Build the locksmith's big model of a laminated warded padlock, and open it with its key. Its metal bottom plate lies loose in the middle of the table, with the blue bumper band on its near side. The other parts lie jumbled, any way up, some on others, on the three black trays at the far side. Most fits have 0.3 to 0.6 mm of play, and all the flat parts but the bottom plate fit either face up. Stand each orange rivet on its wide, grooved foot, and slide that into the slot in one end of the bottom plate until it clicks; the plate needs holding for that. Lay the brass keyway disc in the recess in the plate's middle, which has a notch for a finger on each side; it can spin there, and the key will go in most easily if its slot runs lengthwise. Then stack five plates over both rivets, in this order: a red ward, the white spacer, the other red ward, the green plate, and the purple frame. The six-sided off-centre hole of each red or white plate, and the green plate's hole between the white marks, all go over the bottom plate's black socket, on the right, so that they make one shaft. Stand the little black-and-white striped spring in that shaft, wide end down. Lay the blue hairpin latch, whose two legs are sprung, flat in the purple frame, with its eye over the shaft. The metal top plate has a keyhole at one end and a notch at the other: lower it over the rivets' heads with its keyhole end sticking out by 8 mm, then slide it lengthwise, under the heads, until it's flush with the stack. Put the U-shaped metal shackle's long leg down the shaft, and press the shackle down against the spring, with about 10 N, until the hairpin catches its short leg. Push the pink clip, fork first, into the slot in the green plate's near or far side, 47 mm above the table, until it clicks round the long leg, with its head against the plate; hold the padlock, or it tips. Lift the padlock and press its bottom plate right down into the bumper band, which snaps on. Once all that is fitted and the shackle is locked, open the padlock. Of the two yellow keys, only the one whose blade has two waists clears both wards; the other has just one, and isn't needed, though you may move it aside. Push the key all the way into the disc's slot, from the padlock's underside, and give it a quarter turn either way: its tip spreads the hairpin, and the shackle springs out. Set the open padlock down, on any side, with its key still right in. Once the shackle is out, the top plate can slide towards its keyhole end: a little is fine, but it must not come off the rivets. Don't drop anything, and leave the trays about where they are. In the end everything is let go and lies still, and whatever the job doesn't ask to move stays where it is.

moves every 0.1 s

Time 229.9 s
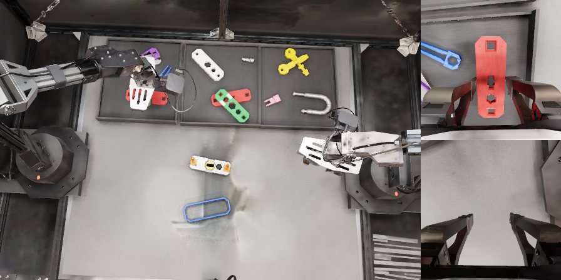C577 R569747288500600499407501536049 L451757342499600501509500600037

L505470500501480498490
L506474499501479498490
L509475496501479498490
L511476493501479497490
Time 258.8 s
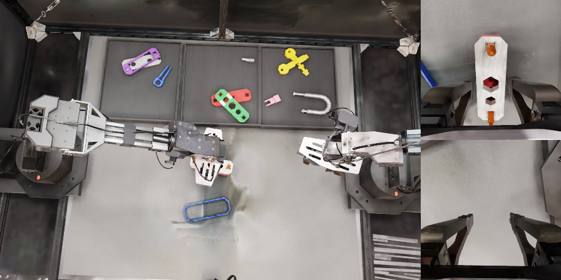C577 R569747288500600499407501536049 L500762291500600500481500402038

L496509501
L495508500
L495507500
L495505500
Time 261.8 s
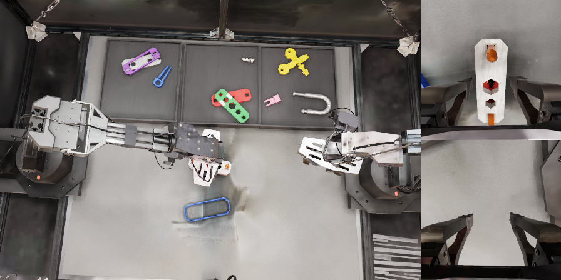C577 R569747288500600499407501536049 L498765291498600501481500402049

L502498500
hold
hold
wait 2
L500480502500501500500
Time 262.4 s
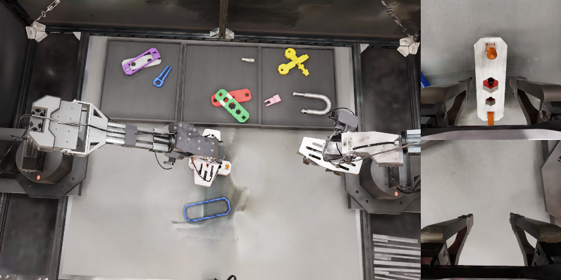C577 R569747288500600499407501536049 L499765291498600501482500402049

L501459503500503500500
L506461517501508500500
L511473531502512499500
L512485538502512499500
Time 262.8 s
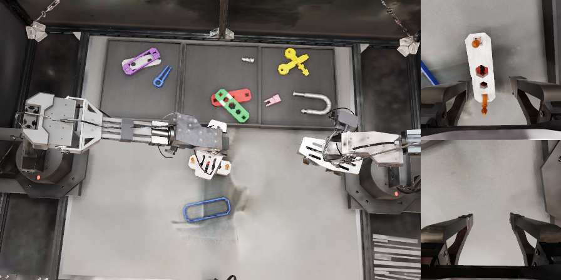C577 R569747288500600499407501536049 L501754296498600502471501404049

L511494543502511501500
L511499542502513502500
L510500540502512502500
L510500540503512502500
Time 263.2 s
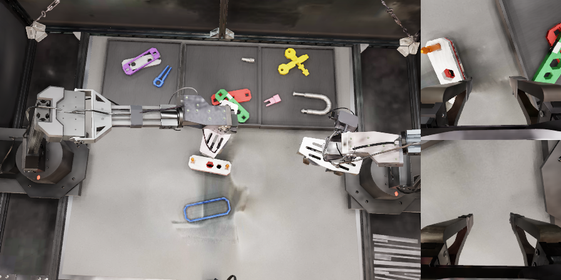C577 R569747288500600499407501536049 L506753309497600504456503410049

L511501541503513502500
L511501540503513502500
L510502541502512502500
L510500540502512501500
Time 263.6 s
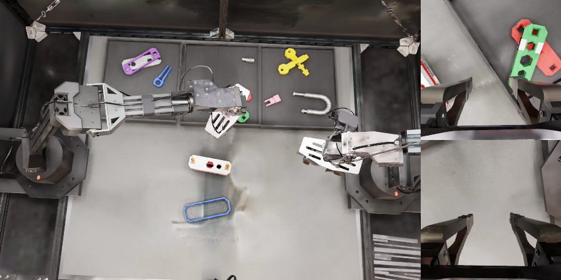C577 R569747288500600499407501536049 L510753321496600507442504419049

L509500537502511501500
L506500529502508501500
L505505521502506501500
L503509517501505501500
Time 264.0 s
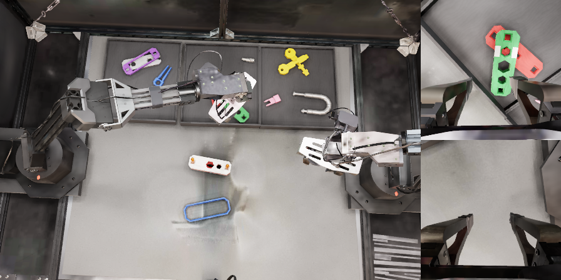C577 R569747288500600499407501536049 L513755329496599509434504425049

L503509515501504501500
L502507514501504500500
L502506513501503500500
L501505511502503500500
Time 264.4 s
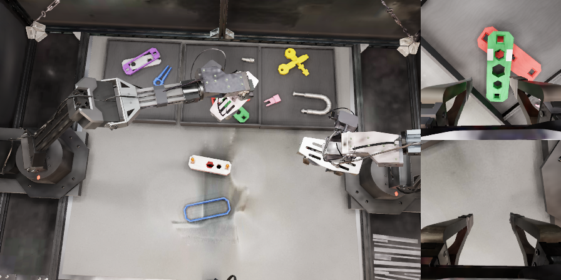C577 R569747288500600499407501536049 L514758332495599509431503428049

L501504511502503500500
L502504511501503500500
L502504511
L500502509
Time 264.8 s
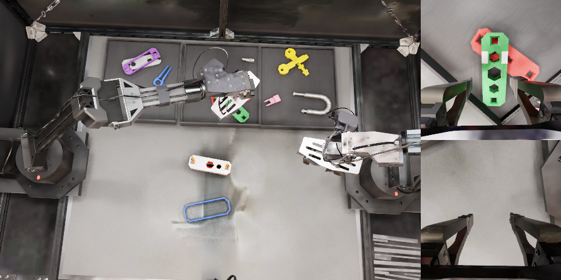C577 R569747288500600499407501536049 L515760334495599510429503429049

L499500507
L500498506
L500497505
L500497505
L500497505
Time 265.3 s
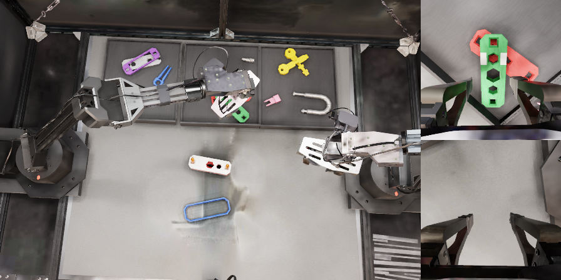C577 R569747288500600499407501536049 L515761334495599510429503430049

L500498504
L499499503
L500498502
hold
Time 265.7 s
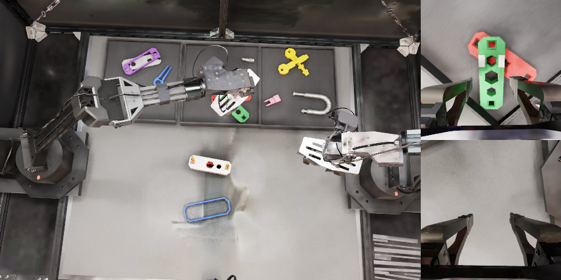C577 R569747288500600499407501536049 L515761335495599510429504430049

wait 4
L500504500
L500508500
L500509500
L497511499
L496513498
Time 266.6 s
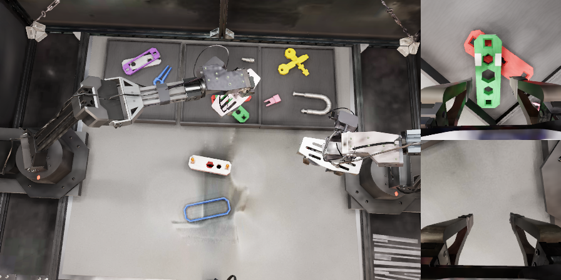C577 R569747288500600499407501536049 L516761336497599511429506430049

L496516498
L496516498
L495516498
L495513499
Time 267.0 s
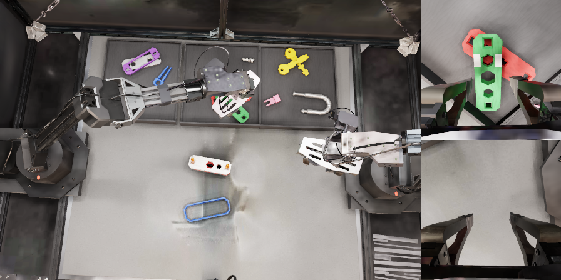C577 R569747288500600499407501536049 L516763336497599511429506430049

L495512498
L495511498
L495509498
L496508499
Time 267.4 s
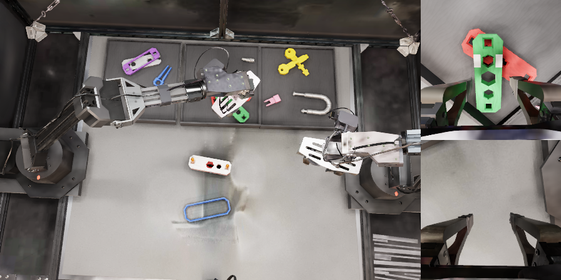C577 R569747288500600499407501536049 L516764336497599511429506430049

L495509498
L496507498
L498503499
L499502500
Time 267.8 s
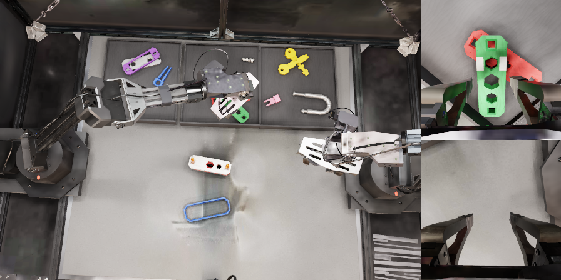C577 R569747288500600499407501536049 L515766335496599511428504430049

hold
hold
L500500500501500500460
L500500500500500500460
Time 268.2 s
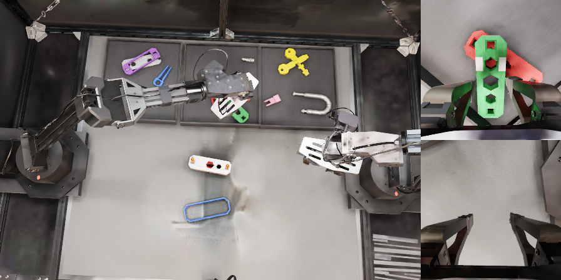C577 R569747288500600499407501536049 L515766335495599511429504430037

L500500500500500499464
L501499500501501499464
L500499500500501500464
hold
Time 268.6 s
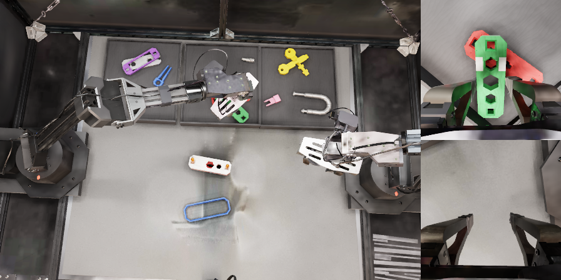C577 R569747288500600499407501536049 L515766335496599511429505430037

hold
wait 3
L499480502500498499490
L498460503499496499490
L493455516499491497490
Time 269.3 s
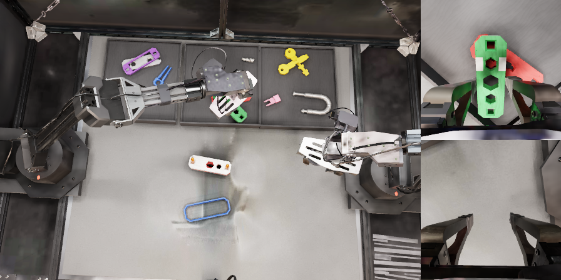C577 R569747288500600499407501536049 L513762336493599510430502429037

L490460528498487495490
L489469532498486495490
L487478535498486495490
L486484536498485495490
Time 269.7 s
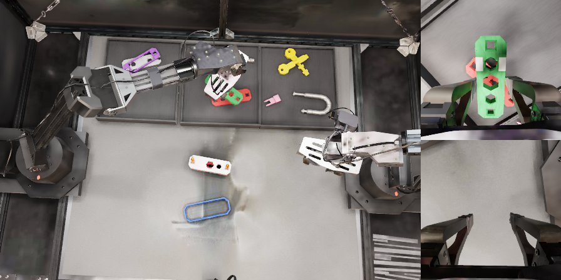C577 R569747288500600499407501536049 L508756347494600505442501419037

L487486533498486495490
L485493535498486496490
L485498535498485496490
L487500530498486496490
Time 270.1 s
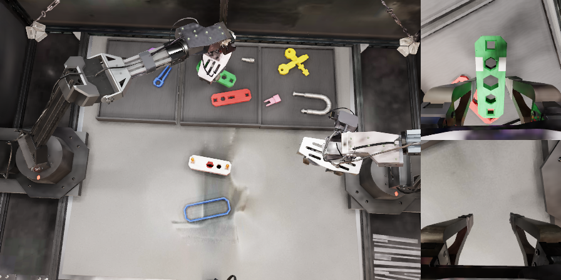C577 R569747288500600499407501536049 L503756359496600502456500410037

L492510519498490497490
L498517509499494498490
L500521501499496499490
L501520499499497500490
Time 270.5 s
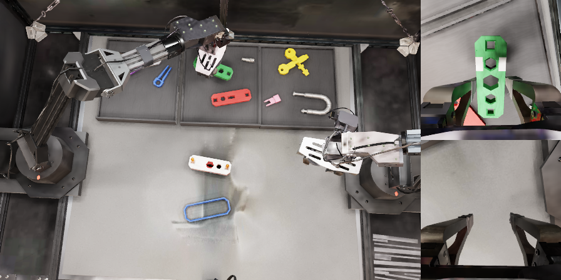C577 R569747288500600499407501536049 L501760363498600501462500407037

L500517499
L500514499498498500490
L499511500
L499509500
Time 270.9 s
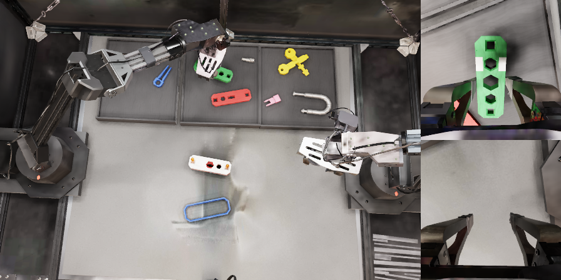C577 R569747288500600499407501536049 L501764363498600500463499407037

L499510500
L500509500
L500507499
L500506499
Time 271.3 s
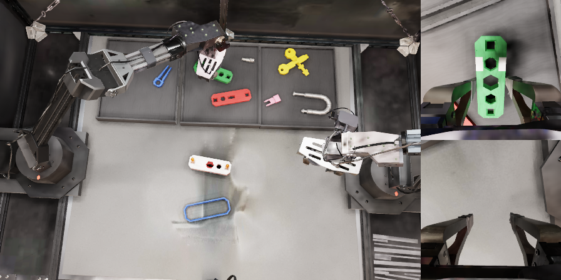C577 R569747288500600499407501536049 L501766364498600500463499407037

L499506500
L499504500
L500503499
L500502499
L500503498
L500502499
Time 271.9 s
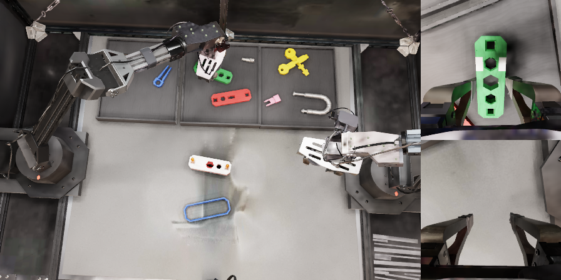C577 R569747288500600499407501536049 L501767364498600499464499407037

hold
hold
L500501500500499500515
L499501500500499500515
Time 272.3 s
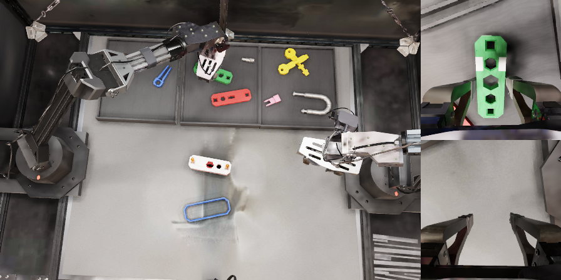C577 R569747288500600499407501536049 L501768363498600499465498407044

L500500501500499500512
hold
hold
hold
L501498501
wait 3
L501498501
hold
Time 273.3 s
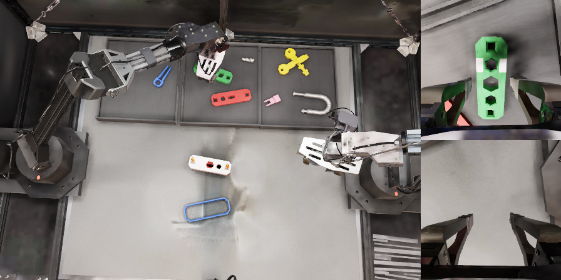C577 R569747288500600499407501536049 L501768363497600499465498406051

hold
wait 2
L503483497501497499500
L504468495501493500500
L512465486501488499500
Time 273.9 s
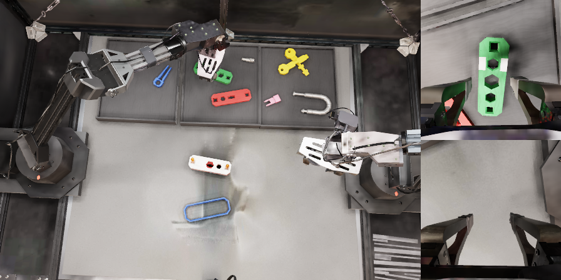C577 R569747288500600499407501536049 L501764363496600498473497404051

L518469478501484499500
L524479469501483499500
L527485465501484498500
L519491475501491498500
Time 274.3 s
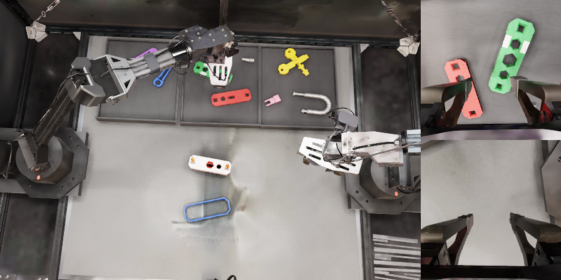C577 R569747288500600499407501536049 L507759355497600498495498400051

L516494478501492499500
L515496481501490499500
L515498480500490500500
L510501482500495500500
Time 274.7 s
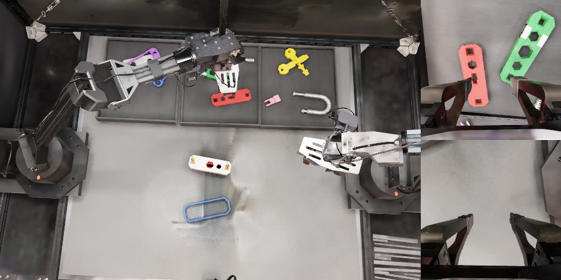C577 R569747288500600499407501536049 L511757350499600499508499400051

L508504485500497500500
L507507487500497500500
L505508488499496501500
L505510487499497501500
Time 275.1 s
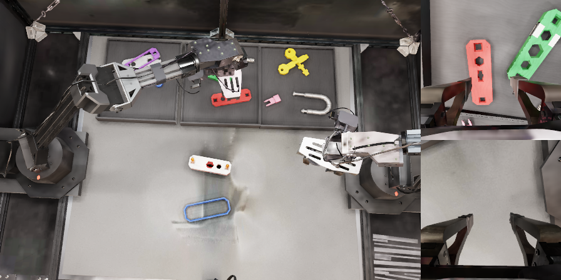C577 R569747288500600499407501536049 L513759348499600499514499401051

L506509487500498501500
L506508488500498500500
L506507488500498500500
L505505489
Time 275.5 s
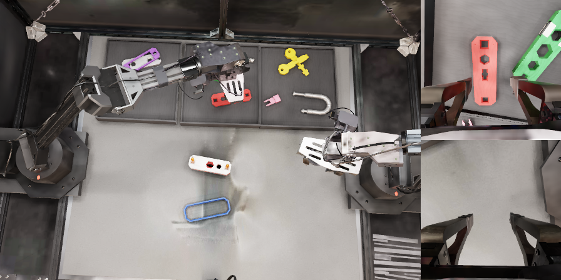C577 R569747288500600499407501536049 L514761346499600499518499402051

L503505491
L502503492
L502503492
L503502492
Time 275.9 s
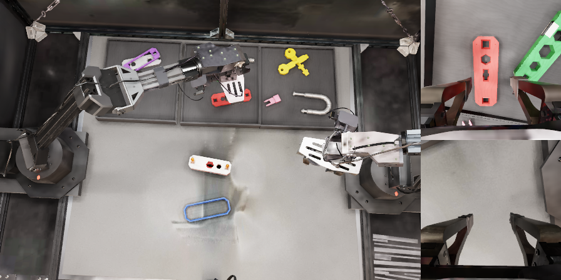C577 R569747288500600499407501536049 L514761346499600499519499402051

L501503493
L502501494
L500501496
L500501498
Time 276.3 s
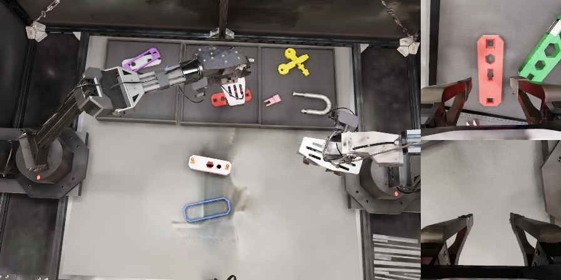C577 R569747288500600499407501536049 L515761344499600499518499402051

hold
L499502499
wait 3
L500505500
L500510500
L500511500
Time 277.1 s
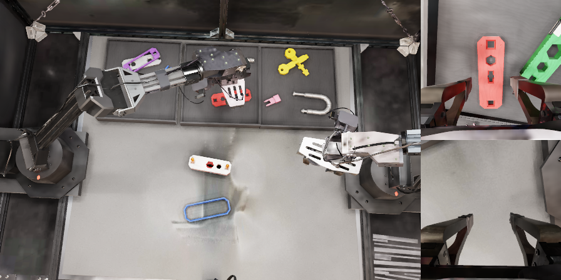C577 R569747288500600499407501536049 L515763344499600499518499402051

L500510501
L500510500
L500510501
L500506500
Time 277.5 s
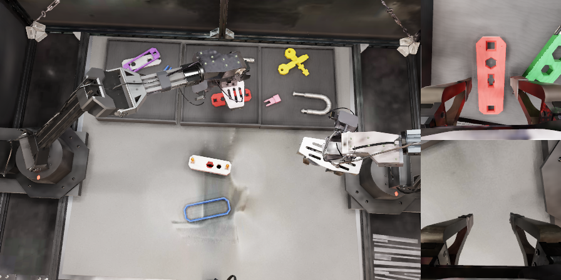C577 R569747288500600499407501536049 L515767344499600499518499402051

L500506500
L499506500
L500506500
L500504500
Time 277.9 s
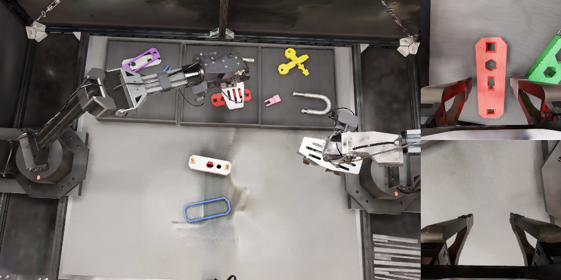C577 R569747288500600499407501536049 L515768344499600499518499402051

L500502501
L500501501
hold
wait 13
L499500500500500500460
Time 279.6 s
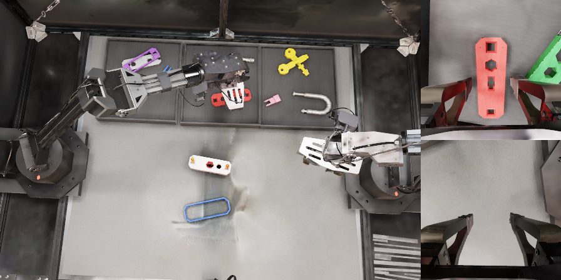C577 R569747288500600499407501536049 L515768344499600499518499402044

L499501500500500500460
L501499498499500500463
L500500498499500500464
L500500498499500500464
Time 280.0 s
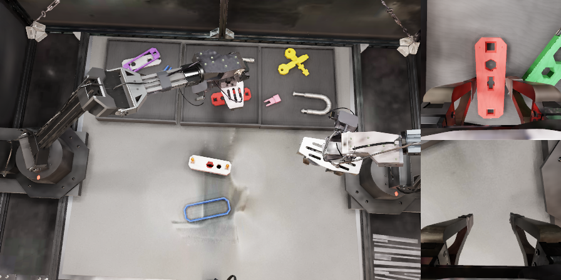C577 R569747288500600499407501536049 L515768345499600499518499402037

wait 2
L501499498
hold
L501499498
L501500497
L500476498
L500452498
L502448500501509498490
L506451502503518494490
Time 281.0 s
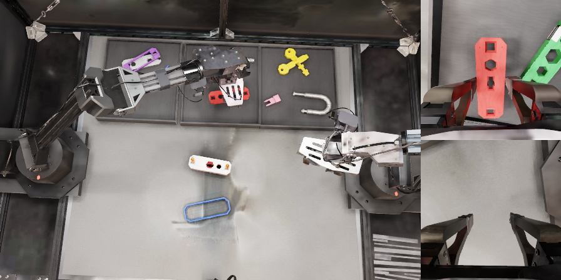C577 R569747288500600499407501536049 L513761343496600497512497401037

L506460501504522493490
L506464500504523493490
L504466497504523494490
L502469495504523495490
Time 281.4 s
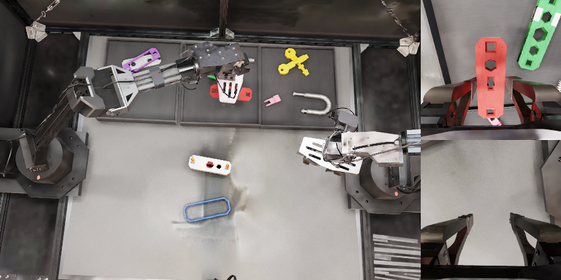C577 R569747288500600499407501536049 L514754342500600499484499401037

L501471494503523496490
L501472493503524496490
L499474491503523497490
L499475489504523497490
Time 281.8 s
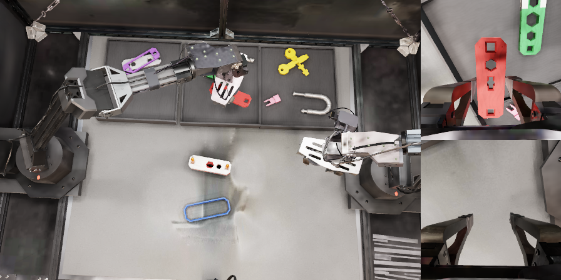C577 R569747288500600499407501536049 L513750338501600500457500410037

L499478488503524497490
L499480489503524497490
L499483488503524498490
L498483488503523498490
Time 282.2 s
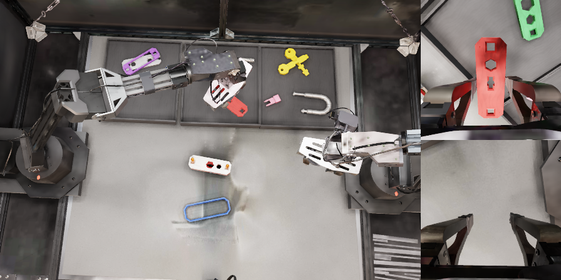C577 R569747288500600499407501536049 L511748333501600500432500427037

L498485487503523498490
L499484488503523498490
L499485488503524498490
L498486489502524498490
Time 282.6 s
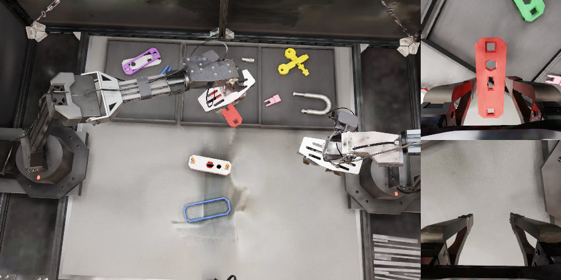C577 R569747288500600499407501536049 L509748328500600500414500450037

L498486489502524498490
L498486490503523498490
L499486489503521498490
L500487491503519498490
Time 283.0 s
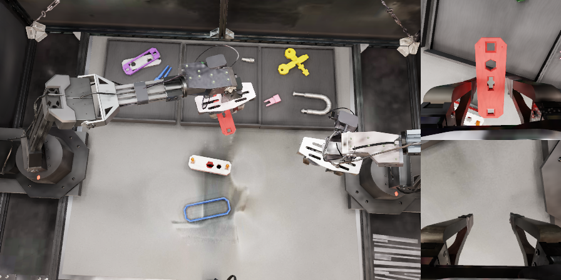C577 R569747288500600499407501536049 L507748323499600500403499475037

L500487493502516498490
L500487495502515498490
L500486496502514497490
L500486495502514497490
